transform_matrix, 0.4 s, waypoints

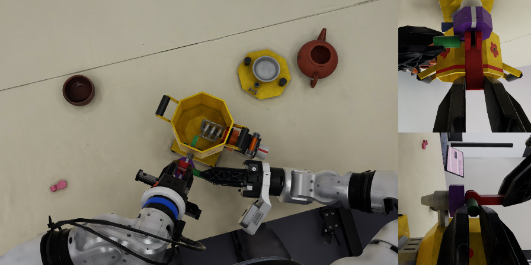R 216 3 118, 31 95 3, -2 -3 100, 10. L 232 40 164, 59 -39 -71, 57 82 3, 16. Camera 139 34 833, 21 -5 -98, -22 -97 0
right matrix: -0.950 -0.022 0.311 0.216 0.311 -0.029 0.950 0.003 -0.012 0.999 0.034 0.118; gripper: 0.010
left matrix: -0.573 0.566 0.593 0.232 0.415 0.824 -0.385 0.040 -0.707 0.026 -0.707 0.164; gripper: 0.016

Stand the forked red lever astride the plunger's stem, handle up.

right matrix: -0.949 -0.014 0.314 0.222 0.314 -0.032 0.949 0.013 -0.003 0.999 0.034 0.119; gripper: 0.000
left matrix: -0.570 0.569 0.593 0.232 0.413 0.822 -0.392 0.040 -0.710 0.021 -0.704 0.164; gripper: 0.000
